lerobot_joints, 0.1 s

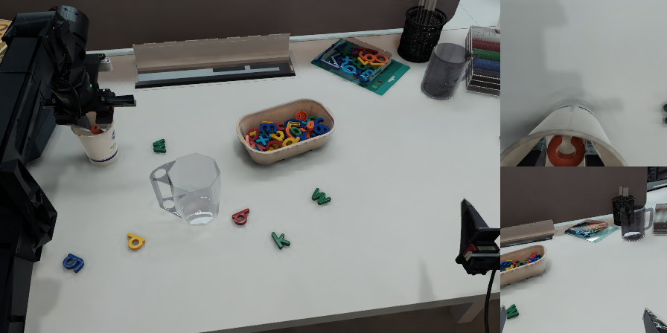R joints -1 0 2 -3 -2 10, 242 -304 164, 100 0 -7, -1 -98 -19, 88. L joints -6 157 165 -78 0 1, 574 246 68, 31 -3 -95, -10 -100 0, 22. Camera -52 50 622, 66 -9 -74, -13 -99 0
{"right_j1.pos": -1.4, "right_j2.pos": 0.2, "right_j3.pos": 1.5, "right_j4.pos": -3.5, "right_j5.pos": -1.5, "right_j6.pos": 10.4, "right_grip.pos": 100, "left_j1.pos": -5.9, "left_j2.pos": 157.0, "left_j3.pos": 165.2, "left_j4.pos": -78.1, "left_j5.pos": -0.4, "left_j6.pos": 0.5, "left_grip.pos": 25}

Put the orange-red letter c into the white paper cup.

{"right_j1.pos": -1.4, "right_j2.pos": 0.2, "right_j3.pos": 1.5, "right_j4.pos": -3.5, "right_j5.pos": -1.5, "right_j6.pos": 10.4, "right_grip.pos": 100, "left_j1.pos": -5.9, "left_j2.pos": 157.1, "left_j3.pos": 165.3, "left_j4.pos": -78.2, "left_j5.pos": -0.3, "left_j6.pos": 0.5, "left_grip.pos": 13}
